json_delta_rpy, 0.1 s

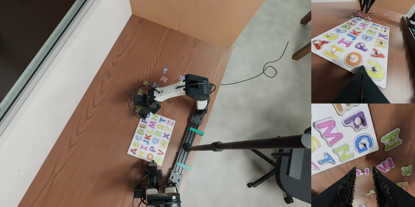R 298 -137 50, 6 2 -100, 95 -29 5, 36. L 155 165 19, 34 -81 -47, -89 -44 13, 0. Camera 166 119 1115, 11 -27 -96, -92 -39 0

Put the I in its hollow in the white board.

{"right": {"position": {"x": -2.5, "y": -5.2, "z": -3.0}, "rotation": {"roll": -0.1, "pitch": 0.5, "yaw": -1.9}, "grip": 0.40}, "left": {"position": {"x": -0.2, "y": 0.5, "z": 0.0}}}
